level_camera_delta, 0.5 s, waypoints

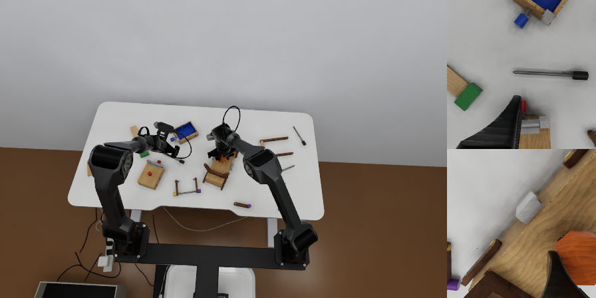R 25 1109 533, 0 100 -1, 96 1 29, 35. L -233 1053 551, 13 94 31, 92 0 -38, 99. Camera 1200, 2 89 46, 100 -2 0

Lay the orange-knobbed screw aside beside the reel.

R499499501502376500465 L500500500500500500501
